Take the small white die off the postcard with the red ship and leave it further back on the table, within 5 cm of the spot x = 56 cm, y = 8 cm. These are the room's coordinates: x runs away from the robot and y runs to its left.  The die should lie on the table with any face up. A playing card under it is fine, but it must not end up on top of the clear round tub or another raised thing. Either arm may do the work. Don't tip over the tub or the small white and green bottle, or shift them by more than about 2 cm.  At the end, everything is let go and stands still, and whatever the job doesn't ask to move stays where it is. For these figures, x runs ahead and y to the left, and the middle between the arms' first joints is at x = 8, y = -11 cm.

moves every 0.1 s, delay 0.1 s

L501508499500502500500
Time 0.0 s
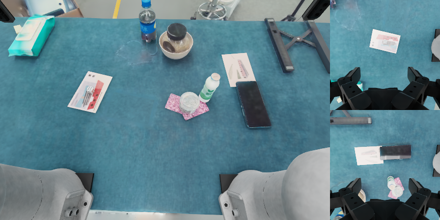C566 R561551329502600499499499400085e556465211 L435553330499600496497496400085e432464216

L502517499500504500500
L505532499501506500490
L506541499501507499490
L508551498501508499486
L508555498502508499493
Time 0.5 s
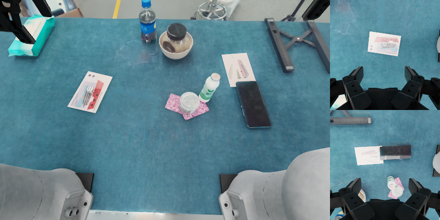C566 R561551329502600499499499400085e556465211 L437570329499600497485497401072e431462221

L509558498502508499488
L508557498501508499493
L507552499501508499486
L506547501501508499492
L504538500501506500489
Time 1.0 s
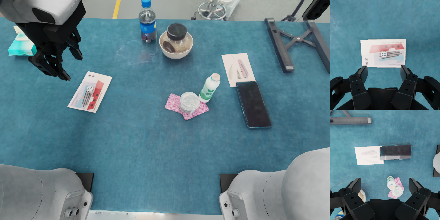C566 R561551329502600499499499400085e556465211 L441598327500600499470499404053e432458240

L503532500501505500500
L502521501501503500500
L501515501
L500506501
L500502501
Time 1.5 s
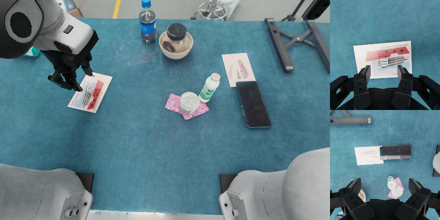C566 R561551329502600499499499400085e556465211 L442608327500600500466500406049e433457257

hold
hold
L501506499
L503513498
L503518499500499500500
L502517500500498500500
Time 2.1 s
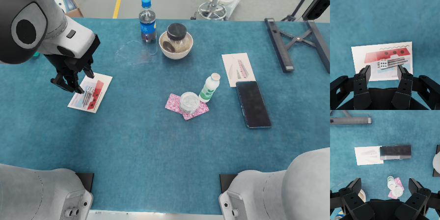C566 R561551329502600499499499400085e556465211 L442613326500600499467499406049e434458262

L501512501
L500510501
L500509501
L500508501
L500507501
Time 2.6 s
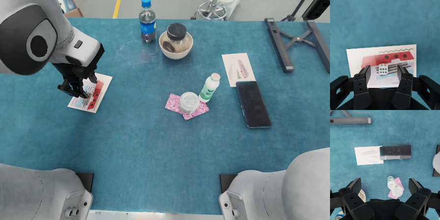C566 R561551329502600499499499400085e556465211 L442618326500600499468499405049e435459270

L500505501
L500504501500500500460
L500502500500500500460
L500501500500500500460
L500501500500500500464
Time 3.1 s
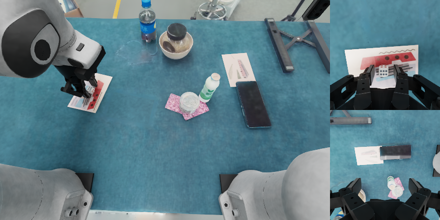C566 R561551329502600499499499400085e556465211 L442619327500600499468499405027e436460272

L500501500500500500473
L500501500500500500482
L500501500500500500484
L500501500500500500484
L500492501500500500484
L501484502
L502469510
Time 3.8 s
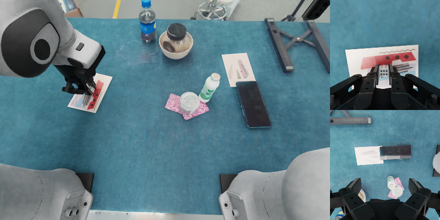C566 R561551329502600499499499400085e556465211 L443617327500600500468500405017e435460270

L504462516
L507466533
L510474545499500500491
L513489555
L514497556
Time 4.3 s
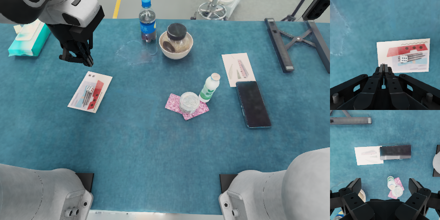C566 R561551329502600499499499400085e556465211 L446602346500600500468500405001e434458262

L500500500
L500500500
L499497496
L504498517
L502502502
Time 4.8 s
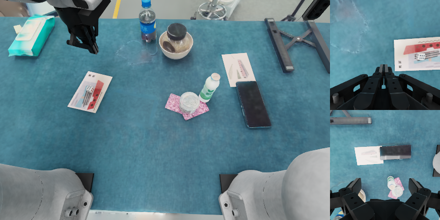C566 R561551329502600499499499400085e556465211 L448603353499600499468499405001e436459268

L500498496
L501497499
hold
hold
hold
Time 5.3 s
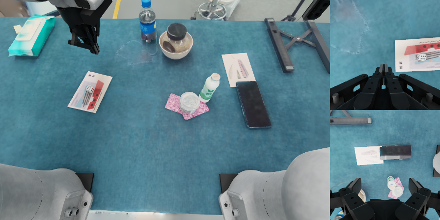C566 R561551329502600499499499400085e556465211 L448603352500600499468499405001e436459269

hold
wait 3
L498499493501501500514
L496499485501501500509
L492497472500502500523
L490497465500502500518
